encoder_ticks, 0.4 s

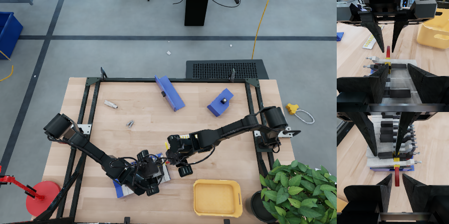R joints 11 111 69 -13 -5 -7, -102 1 59, -19 55 -81, 94 33 0, 23. L joints -33 107 58 -4 -37 -40, -147 52 66, 25 -72 -65, -95 -32 0, 44. Camera -293 -2 1013, 42 2 -91, 1 -100 -2
2171,3314,2838,1902,1988,1970,23,1673,3270,2706,2001,1626,1596,44

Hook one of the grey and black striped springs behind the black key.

2171,3308,2853,1873,1989,1972,24,1673,3258,2716,1977,1627,1599,42
